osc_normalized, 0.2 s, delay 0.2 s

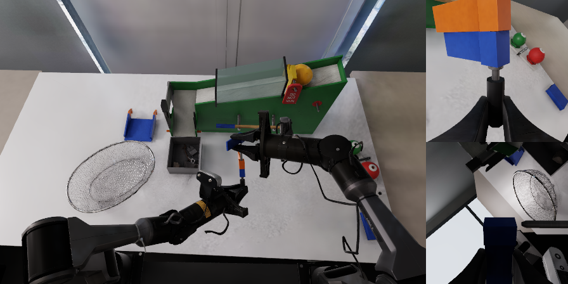R 296 -28 310, 27 89 -38, -66 -12 -74, 23. L 215 -50 176, 57 -72 -39, -49 -68 54, 14. Camera 3 0 875, 46 5 -89, 6 -100 -2

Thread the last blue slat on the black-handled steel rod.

[-0.003, -0.001, 0.004, 0.000, 0.000, 0.000, 0.76, 0.000, 0.000, 0.000, 0.000, 0.000, 0.000, 1.00]
